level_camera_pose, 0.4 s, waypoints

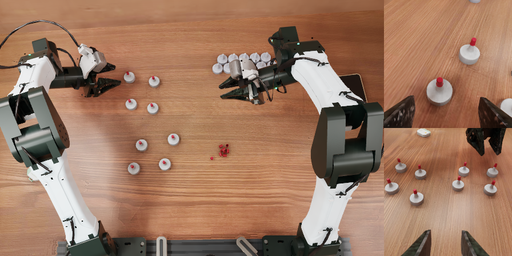R 63 768 361, -90 42 -9, -12 -3 99, 27. L -250 851 455, 82 49 30, 37 -6 -93, 55. Camera 911, -2 95 32, 100 3 0
R516692340410542491488497599027 L438713364582549530537494407055

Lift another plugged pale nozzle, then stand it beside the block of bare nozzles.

R516696339410542489488502599026 L438713366583545532537497407056
